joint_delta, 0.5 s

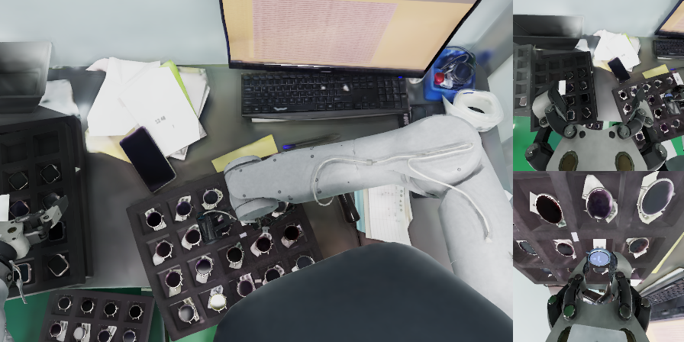R joints 2 -76 -24 -87 -12 -12 66, 365 -23 55, 0 0 -100, 100 0 0, 37. L joints 79 -54 -111 -124 38 -6 -75, 463 346 323, 79 -22 -57, -26 -96 0, 121. Camera 188 28 1002, 27 -10 -96, -33 -94 0

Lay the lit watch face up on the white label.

R492492497511495498495489
